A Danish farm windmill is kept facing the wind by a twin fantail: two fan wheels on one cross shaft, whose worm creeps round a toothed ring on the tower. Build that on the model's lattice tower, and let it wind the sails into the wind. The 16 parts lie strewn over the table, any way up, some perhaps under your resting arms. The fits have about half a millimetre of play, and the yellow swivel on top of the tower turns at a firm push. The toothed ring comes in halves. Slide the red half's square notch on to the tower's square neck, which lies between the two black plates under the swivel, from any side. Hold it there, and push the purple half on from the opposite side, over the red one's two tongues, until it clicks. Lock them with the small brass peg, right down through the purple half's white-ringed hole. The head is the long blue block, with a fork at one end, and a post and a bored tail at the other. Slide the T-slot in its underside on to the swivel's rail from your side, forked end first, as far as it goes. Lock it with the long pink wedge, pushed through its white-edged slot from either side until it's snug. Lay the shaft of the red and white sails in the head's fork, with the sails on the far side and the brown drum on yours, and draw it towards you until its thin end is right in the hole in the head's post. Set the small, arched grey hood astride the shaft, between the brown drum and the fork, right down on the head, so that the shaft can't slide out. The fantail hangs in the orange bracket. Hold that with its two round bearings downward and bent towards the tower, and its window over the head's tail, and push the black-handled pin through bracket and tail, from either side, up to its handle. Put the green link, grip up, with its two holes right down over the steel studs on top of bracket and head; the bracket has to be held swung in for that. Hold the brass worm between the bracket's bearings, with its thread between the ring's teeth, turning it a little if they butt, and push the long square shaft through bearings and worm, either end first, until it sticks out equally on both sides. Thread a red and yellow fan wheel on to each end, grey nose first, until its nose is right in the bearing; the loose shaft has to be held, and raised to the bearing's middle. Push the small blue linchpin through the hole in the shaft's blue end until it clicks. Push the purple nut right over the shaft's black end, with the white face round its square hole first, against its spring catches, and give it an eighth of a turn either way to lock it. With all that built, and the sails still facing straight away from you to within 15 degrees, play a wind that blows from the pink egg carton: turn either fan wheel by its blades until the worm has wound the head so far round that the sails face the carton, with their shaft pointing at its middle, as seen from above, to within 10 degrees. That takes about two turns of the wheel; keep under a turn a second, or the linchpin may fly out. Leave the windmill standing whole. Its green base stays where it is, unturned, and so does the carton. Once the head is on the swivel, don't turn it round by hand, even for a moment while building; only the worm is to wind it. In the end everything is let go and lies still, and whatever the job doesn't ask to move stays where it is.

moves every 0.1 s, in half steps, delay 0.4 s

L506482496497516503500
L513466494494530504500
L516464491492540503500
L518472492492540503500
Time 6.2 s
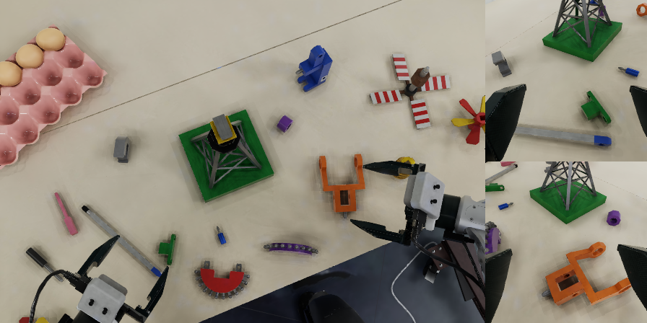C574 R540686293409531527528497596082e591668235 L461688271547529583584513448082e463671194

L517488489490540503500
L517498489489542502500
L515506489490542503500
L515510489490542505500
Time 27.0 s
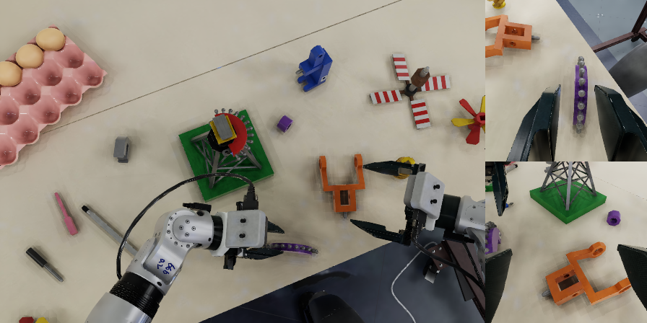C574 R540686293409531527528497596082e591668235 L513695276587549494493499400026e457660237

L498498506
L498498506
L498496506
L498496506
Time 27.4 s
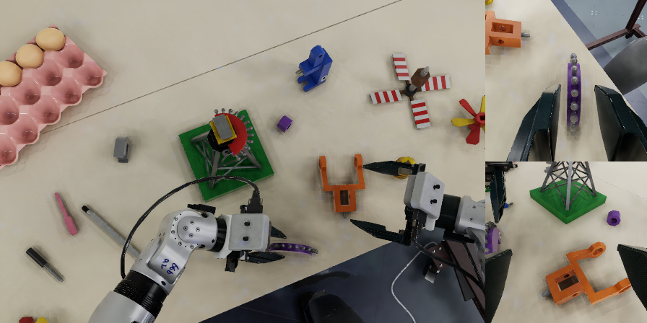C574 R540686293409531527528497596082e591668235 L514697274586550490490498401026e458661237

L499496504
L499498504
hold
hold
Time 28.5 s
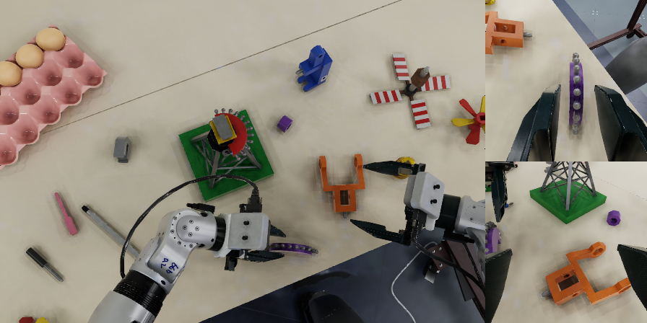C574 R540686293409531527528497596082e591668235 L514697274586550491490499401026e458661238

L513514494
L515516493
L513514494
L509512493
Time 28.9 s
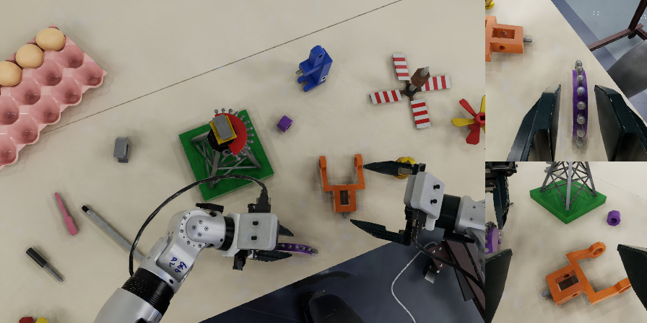C574 R540686293409531527528497596082e591668235 L517698275586550491490500401026e460662239

L507510494
L507510494
L507510494
L505508493
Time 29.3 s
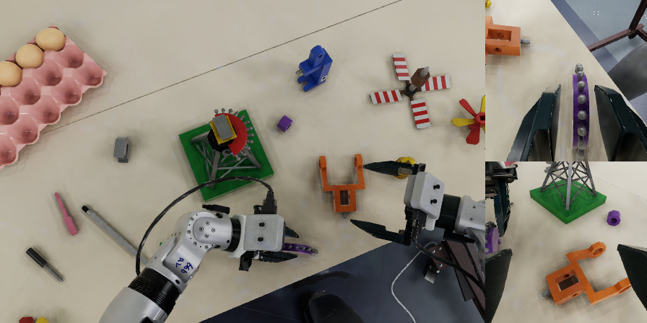C574 R540686293409531527528497596082e591668235 L519699275586550491490500401026e461663239

L505506493
L505506493498500499474
L503504493498502499474
L503504493498502499488
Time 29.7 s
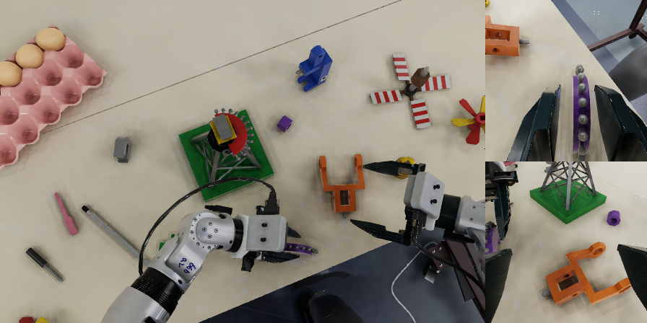C574 R540686293409531527528497596082e591668235 L520700275586550491490500400026e461663239

L502504494497502501489
L501504496497500501489
L501504496497500501489
L501504498
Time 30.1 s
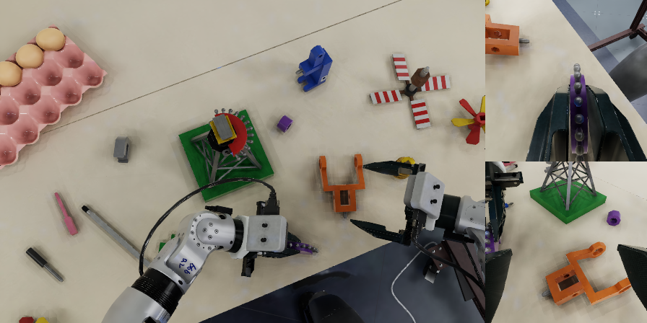C574 R540686293409531527528497596082e591668235 L520700274586550492490500400012e461663239

L499502497
hold
hold
hold
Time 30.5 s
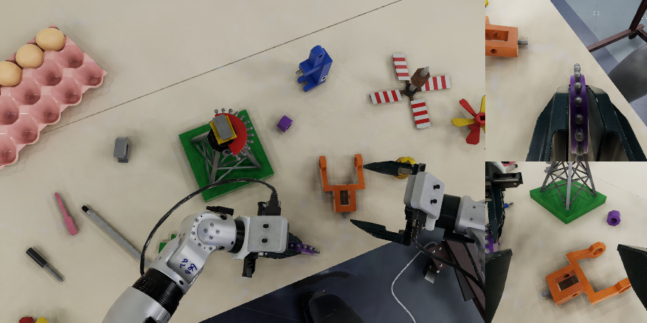C574 R540686293409531527528497596082e591668235 L521700274586550491490500401012e462663239

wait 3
L498476499
L498452499
L501424509499492491490
L507404522502486479490
L506402528499482476490
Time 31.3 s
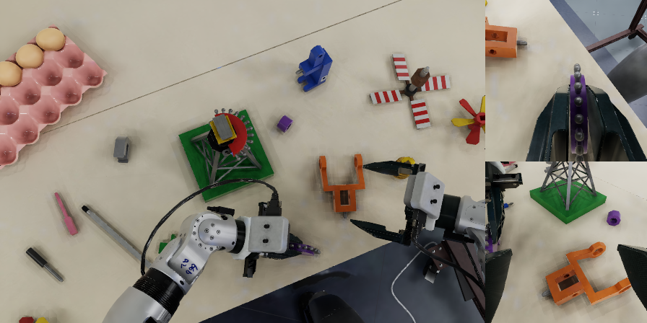C574 R540686293409531527528497596082e591668235 L521700274586550491490499401012e461663239

L504400534497478473490
L501400537496474471490
L499422530499480476490
L496426533497478473490
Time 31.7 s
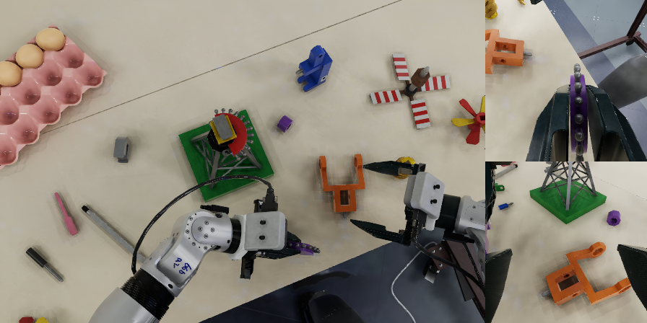C574 R540686293409531527528497596082e591668235 L519691274588548493495495400012e458659238

L490426537496474471490
R487490506515500495500 L484424541493468467490
R475480514530500490500 L481428540491466467490
R463476518541500488500 L479434539491466467490
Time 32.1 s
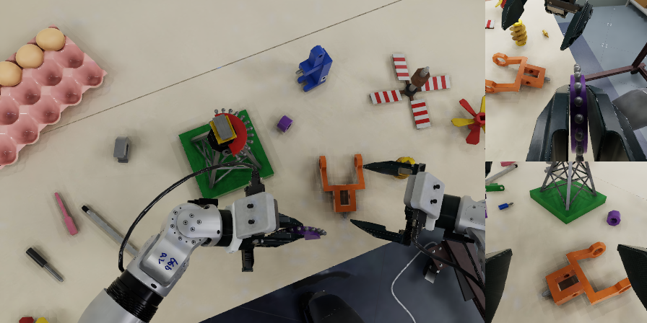C574 R540686293409531527528497596082e591668235 L519679278593536503507490401012e455657237

R461478517544500487500 L477436538492468465490
R462484515544500487500 L475440538492468465490
R462486515544500487500 L472442539489466466490
R461488517544500487500 L468448539489466468490
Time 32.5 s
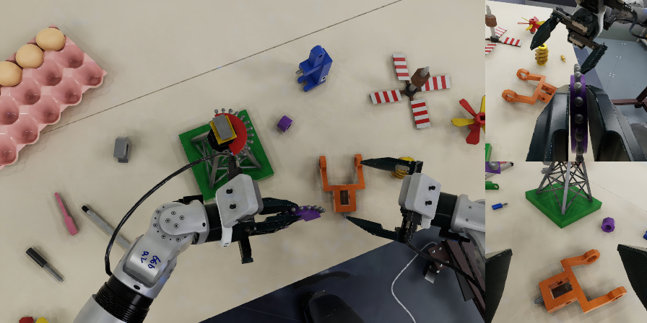C574 R538684295410531531528486595082e590668235 L517670284596522518523480405012e454657235

R461488517544500487500 L469448537489468466490e505518487
R462490515544500487460 L467454537489468466490e507520488
R460492515544498487460 L465454536489466466490
R460492515544498485460 L461458534489466468490
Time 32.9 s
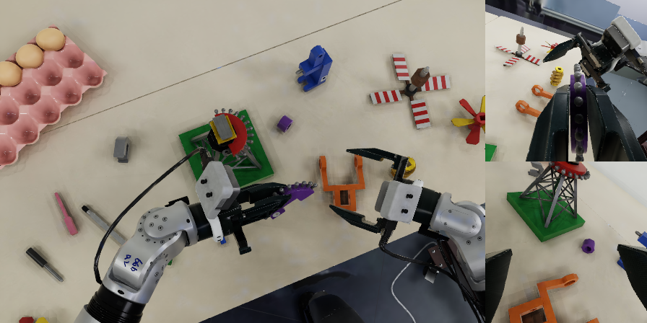C574 R532681298413529540527460588082e588670236 L513664290593508536536465414012e454659233

R460494515542498484473 L463462531489468468490
R462498515542500486486 L463466531489470468490
R460498515542500486500 L461470530489468466490
R460500515542500486500 L457474529489468466490
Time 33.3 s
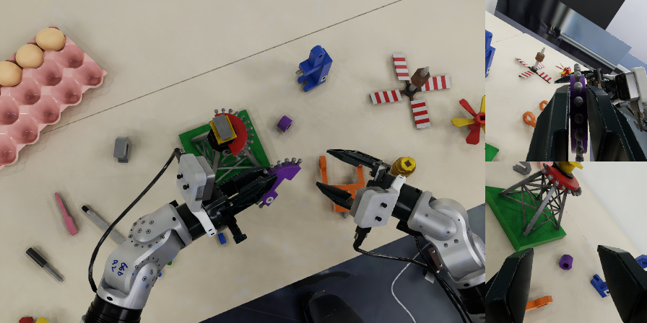C574 R526679302415524547523437574043e585673239 L507660295585498553545450426012e454662230

R461500513542500486500 L455478528488468465490
R461502513544498487500 L453482527487470467490
R459502512544498487500 L452486525485470466490
R457504511542498484500 L448494523485468466490e528530489
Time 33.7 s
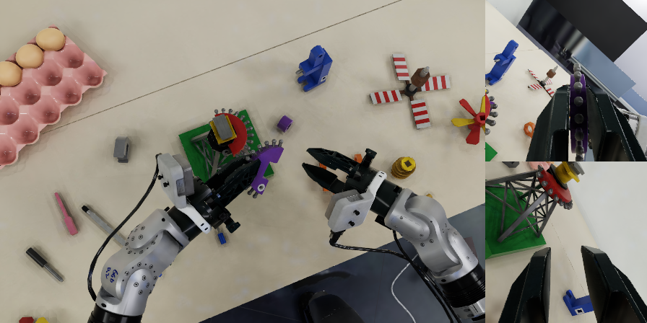C574 R520678305417518553517418555023e582675242 L502659299573492568547434441012e456665227

R457506511542498484500 L448498523485468466490e533534491
R456510513544498487500 L446502522484468468490
R455516513544498487500 L440508522484468470490
R452514518532498489500 L443516519482470468490
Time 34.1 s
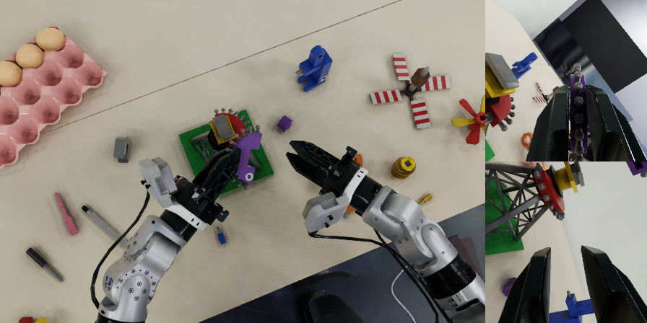C574 R513677309419510557510406532023e578676245 L495659303558489580543420458012e458668225

R449510521523498491500 L442522518483470466490e537524497
R466506515510498495500 L441534514483470466490e542526497
R483506504 L440544511484472470490
R493500497 L452532507489480485490
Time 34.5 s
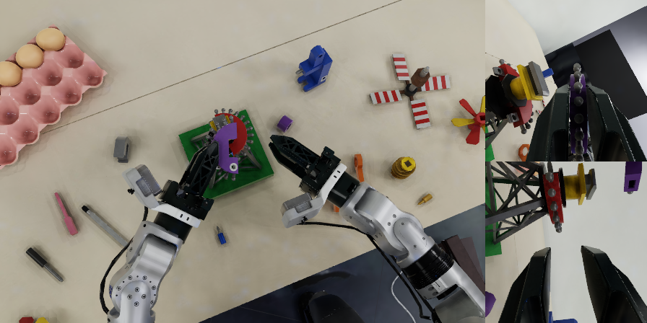C574 R506679312419501559502400505023e572678250 L486663306539491591531408477012e464674223

R493494497 L466530506491484484490
R493494497 L473530505491484484490e533514504
R493494497 L474532505492484482490e536514505
R494496498 L475528503494488489490
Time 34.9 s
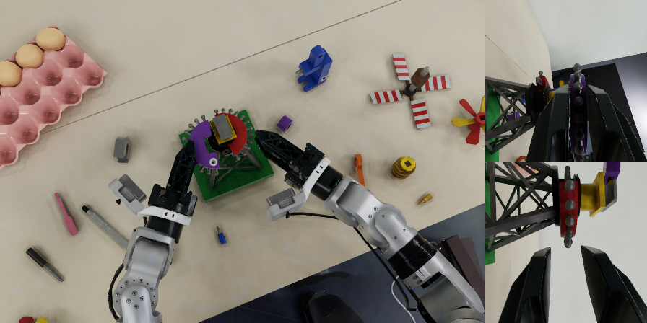C574 R502680314419501559500400501023e569678253 L479670308526495597518402490012e469677222

R496496499 L475522503494490493490
L493510506498494495490
L505504508501496496490e528506511
L511500511501496496490e532506512
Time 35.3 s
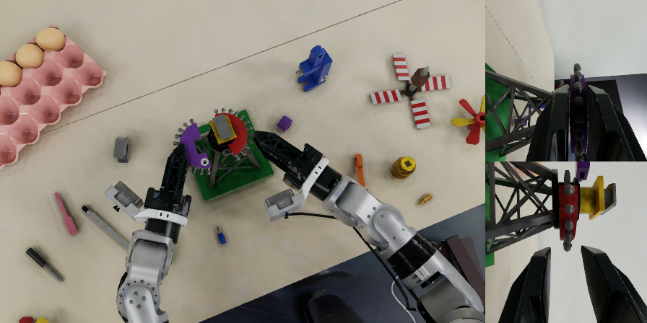C574 R502680314419501558499400501023e569678253 L475676309518499598508400498012e473679222

L511498511
L509496510
L513496511500496500490
L509494510
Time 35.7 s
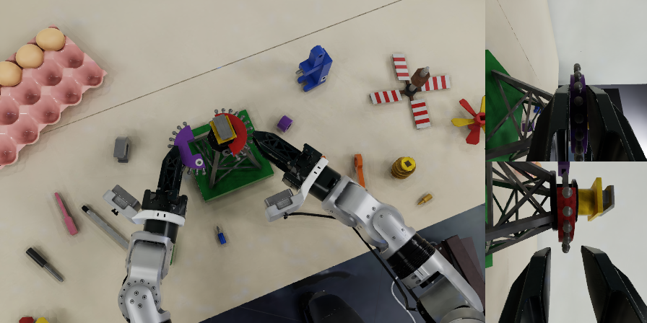C574 R501680314419500558500400500023e569678253 L474680309514501599505400501012e475680222

L506490507
L505488504
L507488505
L505488504
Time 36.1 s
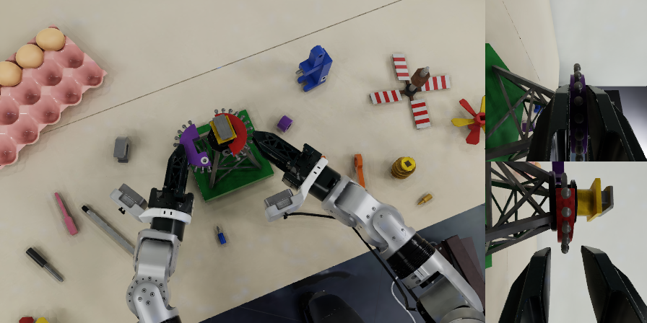C574 R501680314419500558500400500023e569678253 L475681310513503599504400502012e479680224

L505488504
L505490504
L503494503
L501496503
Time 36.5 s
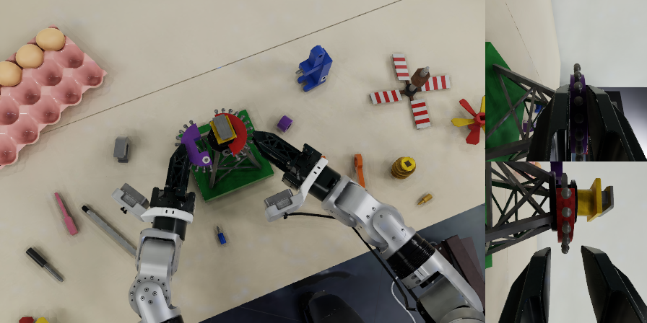C574 R501680314419500558500400500023e569678253 L476681310512503599504400502012e479681224

hold
hold
hold
hold
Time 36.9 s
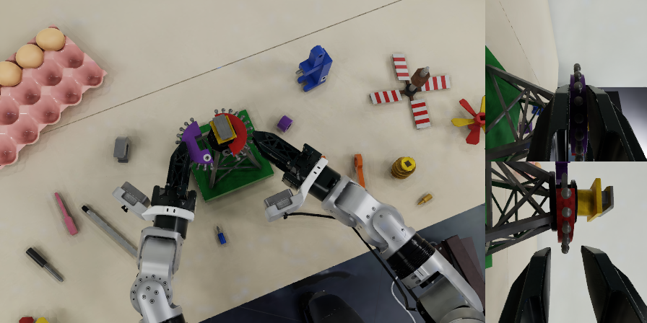C574 R501680314419500558500400500023e569678253 L476680311512502599504400501012e479680224

R496502505
R491502512
R491504514
R491506514
R489506511
R490506509
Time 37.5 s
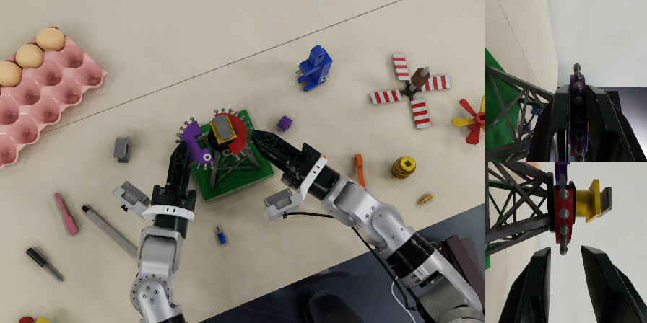C574 R500679315418500558500400500023e568678254 L476680311512501599504400501012e479680224

R493506506
R496504505
R496502505
R498502506
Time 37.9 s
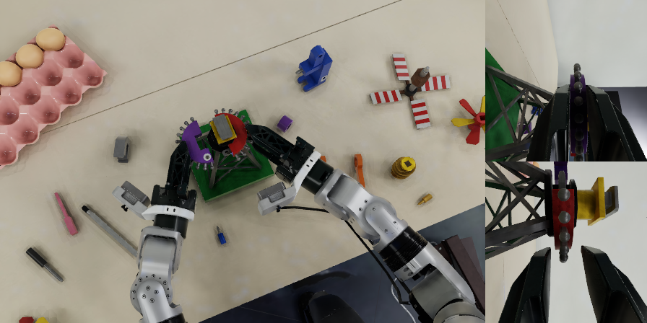C574 R498679316418500558500400500023e566677256 L476680311512501599504400501012e479680224

R499502504
R499504502
R501502503500500500477
R501502503500500500477
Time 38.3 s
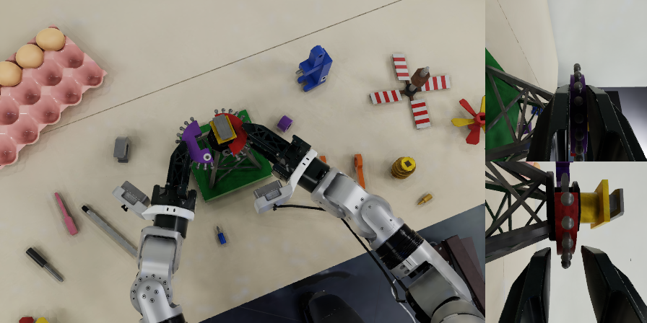C574 R497679317418500558500400500023e565677257 L476680311512501599504400501012e479680224

R501500503500500500490
R501500503500502500490
R501500503500502500490
hold
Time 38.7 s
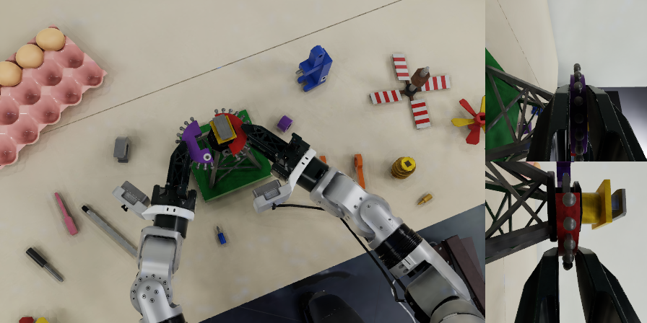C574 R497680317418500558500400500012e565677257 L476680311512501599504400501012e479680224

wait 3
L503500499
L506500500
L508500501500502500490
L508500501
L508500501
L508500501
L510500502
L509500504
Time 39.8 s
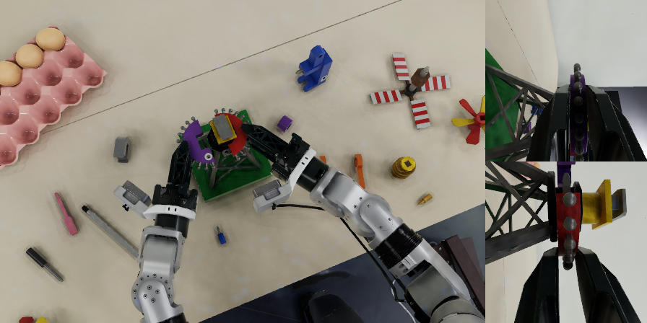C574 R497680317418500558500400500012e565677257 L477680311512502599504400501012e479680224

L507500503
L507500503
L507500503
L507500503
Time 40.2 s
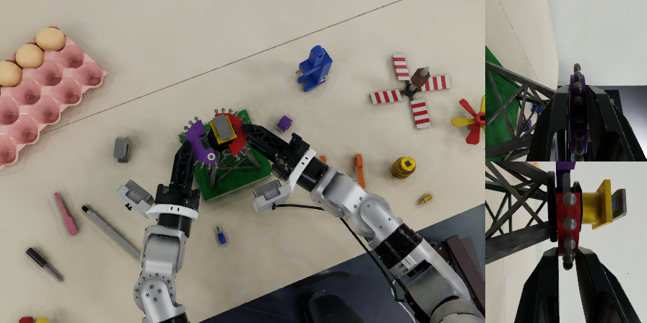C574 R497680317418500558500400500012e565677257 L478680311513502599504400501012e480681224

L504500501
hold
Le511500504
Le511500504
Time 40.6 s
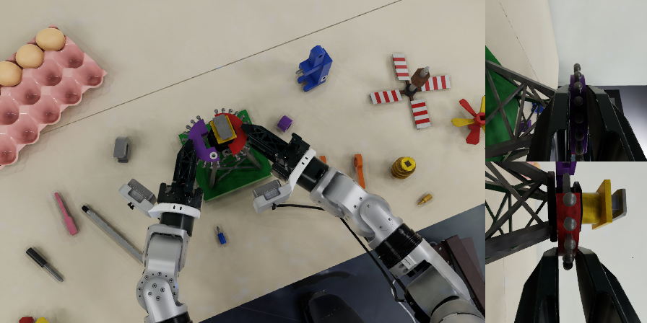C574 R497680317418500558500400500012e565677257 L478680312513502599505400501012e480681225

hold
hold
hold
hold
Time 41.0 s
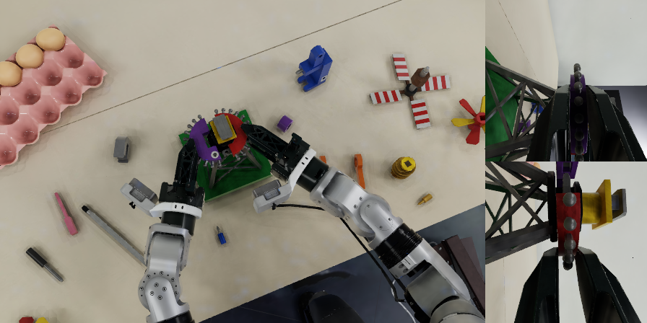C574 R497680317418500558500400500012e565677257 L479680312513502599504400501012e481681225

L502500501
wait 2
L504500501
L504500501
L504500501
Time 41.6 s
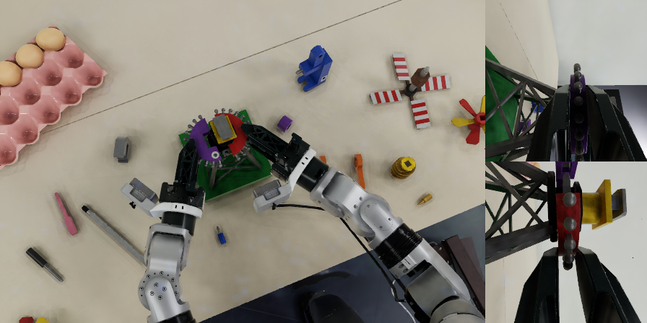C574 R497680317418500558500400500012e565677257 L479680312513502599505400501012e482681225

L504500501
L504500501
L504500501
hold
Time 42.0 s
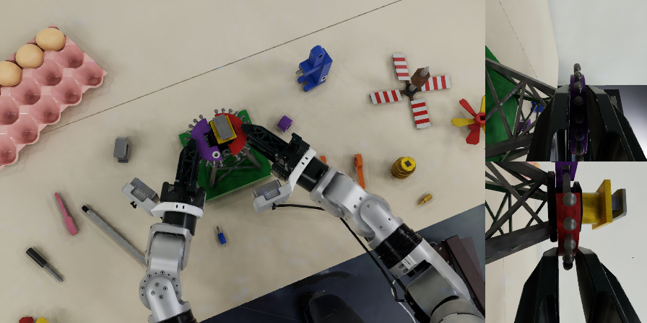C574 R497680317418500558500400500012e565677257 L479680312513502599504400501012e482681225

L504500501
L506500502
L506500502
L506500502
L507500503
L500500500
hold
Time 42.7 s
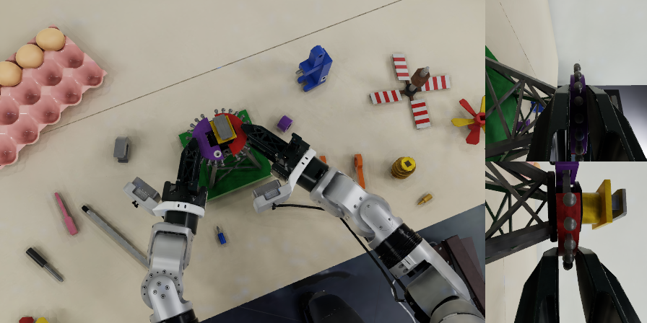C574 R497680317418500558500400500012e565677257 L480680312513502599504400501012e482681226

hold
hold
L498500499
L496500499
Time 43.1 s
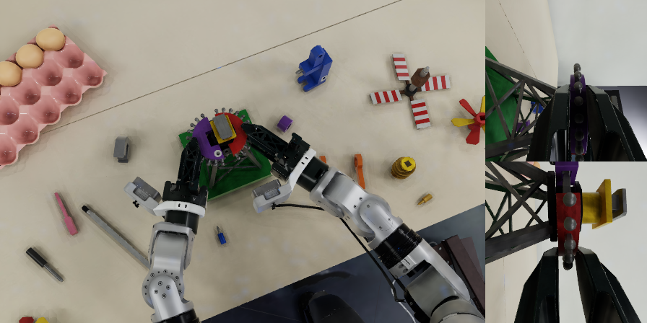C574 R497680317419500558500400500012e565677257 L480680312512502599504400501012e483681226

L496500499
L497500497500498500490
hold
hold
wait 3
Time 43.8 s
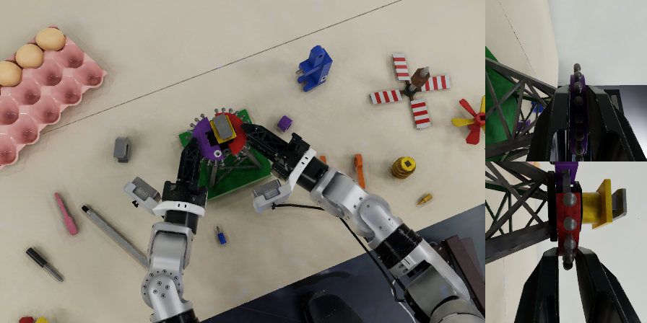C574 R497680317419500558500400500012e565677257 L480680312513502599505400501012e482681226

hold
hold
hold
hold
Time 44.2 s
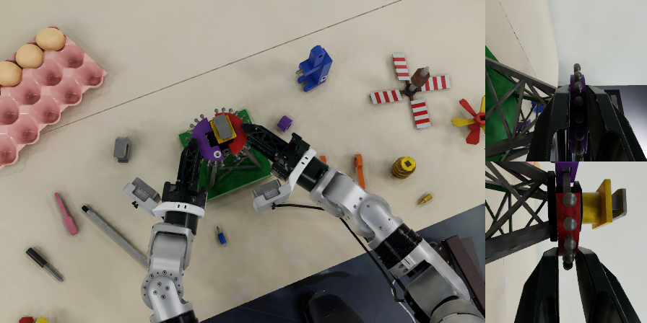C574 R497680317419500558500400500012e565677257 L480680312513502599505400501012e483681225

L502500501
hold
L501500503
L501500503
L503500503
L503500503
L503500503499500497490
L505498504
L507498505
L506500502
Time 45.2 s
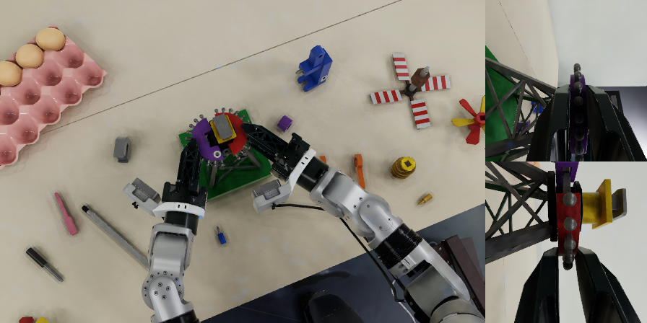C574 R497680317419500558500400500012e565677257 L480680312512502599505400501012e483681225

L507500503
L507498503
L500500500
hold
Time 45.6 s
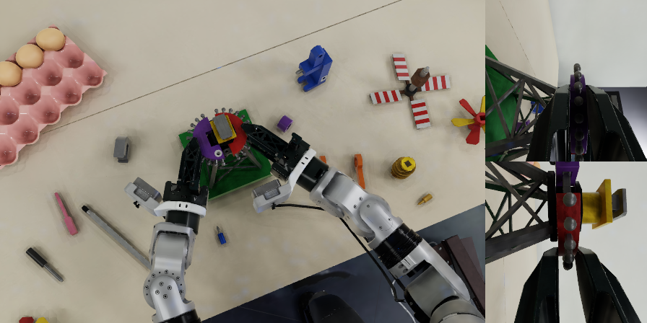C574 R497680317419500558500400500012e565677257 L480680312512502599504400502012e483681226

hold
hold
L498500499
L496500499
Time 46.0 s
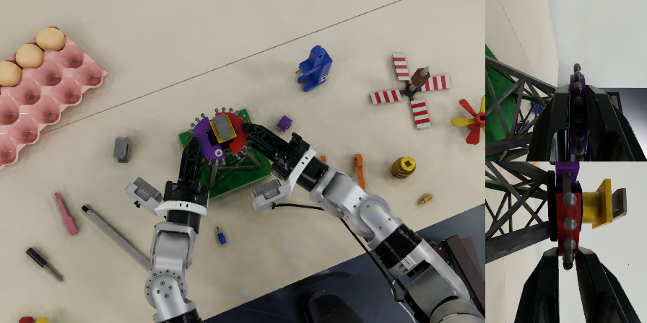C574 R497680318419500558500400500012e565677257 L480680312511502599504400502012e483681226

L496500499
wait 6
L500498500502500501490
L502498501
hold
L504500500
L506500500
L507500503
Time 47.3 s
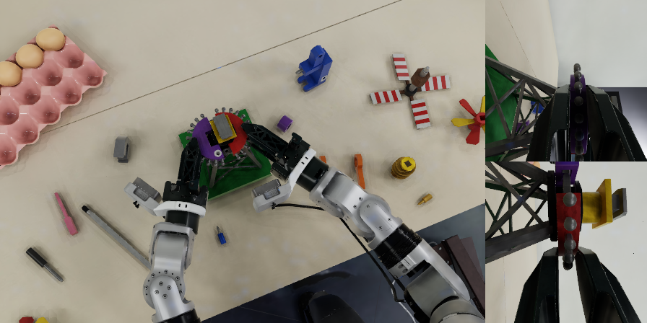C574 R497680318419500558500400500012e565677257 L480680312512502599504400501012e483681226

L507500503
L507500503
L507500503
L507500503
L506498502
L506498502
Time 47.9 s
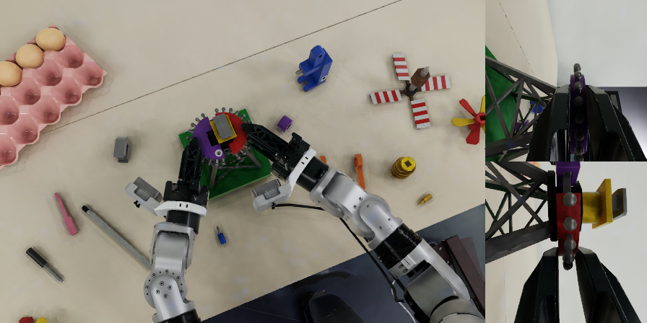C574 R497680318419500558500400500012e565677257 L480680312512501599504400501012e483681226

L506498502
L506498502
L500500500
hold
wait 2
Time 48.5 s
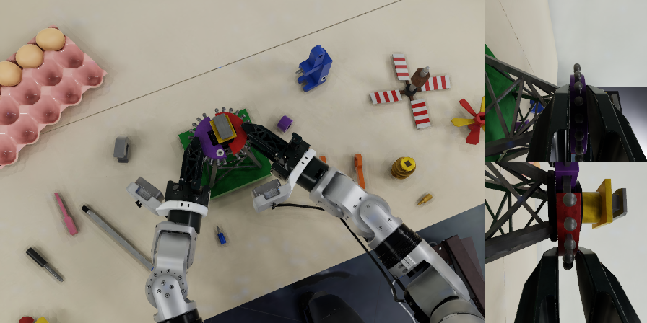C574 R497680318419500558500400500012e565677257 L481680313512501599504400501012e483681226

R497500497 L506500502
R495500496 L510498502
R494500493 L514498503
R492500493 L516498504500504500490
R493500491 L514498503
R489498489499496502490 L518496505
R487498489 L518496505
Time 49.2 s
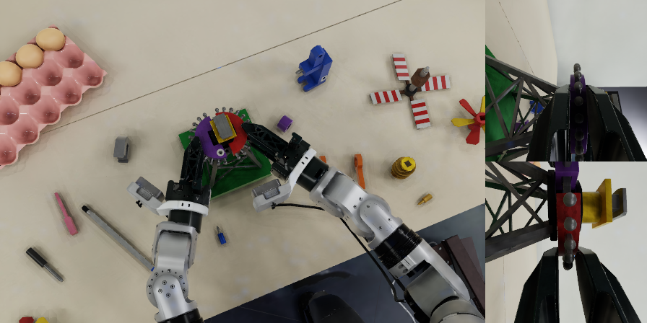C574 R497680318419500559500400500012e565677257 L481680313511501599504400501012e484681226

R487498489 L520496503501504498490
R487498489 L515496501
R489498489 L515496501
R489498489 L515496501
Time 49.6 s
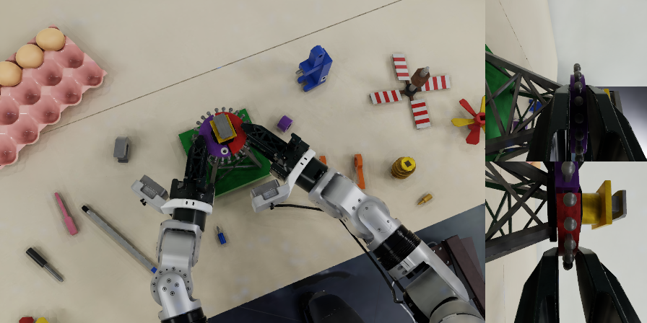C574 R497680318420501559499400500012e564678256 L483680313512501599504400501012e484681226

R489498489 L515496501
R489498489 L515498501
R489498489 L515498501
R489498489 L515498501
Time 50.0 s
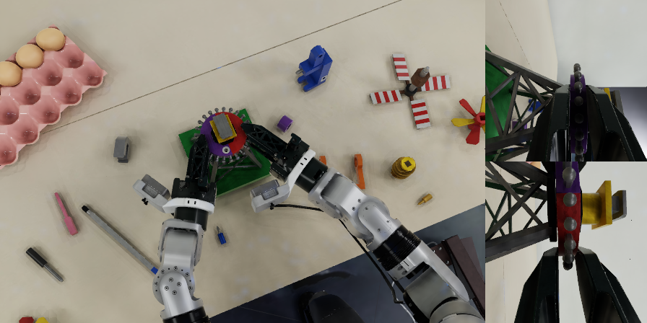C574 R497680318420501560499400500012e564678256 L483680314511502599503400501012e485681226

R489500489 L515496501
R496500494499498502490 L506498500500502500490
R500500500500500500490 L500500500500500500490
R498500499500500500525 L502500501500500500525
R499500497500500500525 L502500501500500500525
R499500497500500500519 L500500500500500500518
hold
R499502497 L496500499
R499504497
hold
L494500476
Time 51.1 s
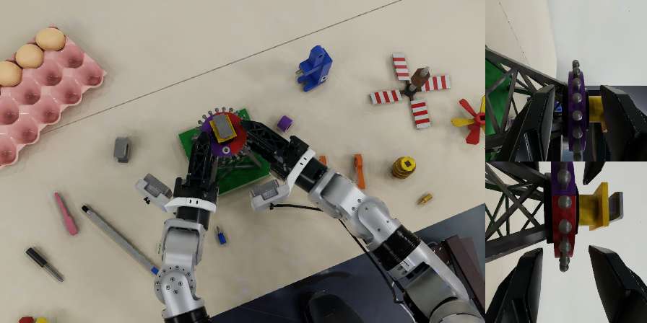C574 R497679317420500559499400500036e564678256 L484680314512501599503400501035e485681226

L491502451
R513502488 L490496430
R525502480 L491488424503502503500
R533496474 L489484421507502505500
R548492469498500499500 L489480440508506512500
R560492461496500499500 L489478462513508518500
